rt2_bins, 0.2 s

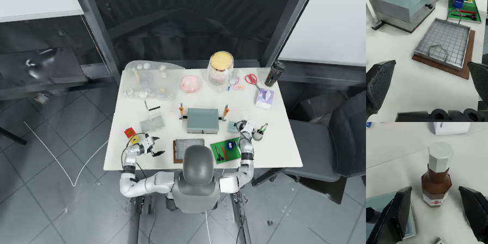R 410 -329 68, 82 -33 -47, -38 -93 -1, 55. L 234 201 115, 41 -81 -42, -89 -46 0, 84. Camera -173 44 1160, 47 3 -88, 5 -100 -1

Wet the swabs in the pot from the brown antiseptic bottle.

0 133 125 125 128 128 128 92 128 128 128 128 128 128 1
